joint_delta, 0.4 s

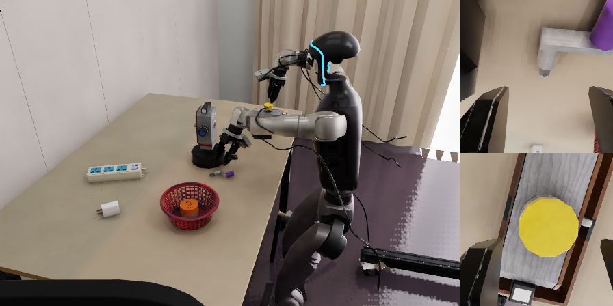R joints -81 -85 67 19 38 65 66, 297 -310 140, 23 12 -97, 45 -89 0, 53. L joints -93 18 -92 25 22 34 -84, 354 77 54, 27 42 -87, -84 55 0, 44. Camera -97 1120 756, 32 -80 -51, -93 -37 0

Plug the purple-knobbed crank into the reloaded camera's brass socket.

R500500500500500500500501 L531511488542500414552488
